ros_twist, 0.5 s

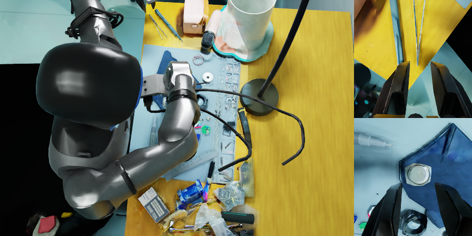R 124 139 49, -16 -3 -99, -16 99 0, 35. L 45 417 50, 20 -29 -94, -82 -57 0, 22. Camera 165 -155 915, -2 27 -96, 100 6 0

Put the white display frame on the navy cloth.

right_twist: {linear: {x: 0.138, y: -0.098, z: -0.014}, angular: {x: 0.04, y: 0.21, z: -1.36}}
right_gripper: {position: 0.034}
left_twist: {linear: {x: 0.000, y: 0.000, z: 0.000}, angular: {x: 0.00, y: 0.00, z: 0.00}}
left_gripper: {position: 0.023}
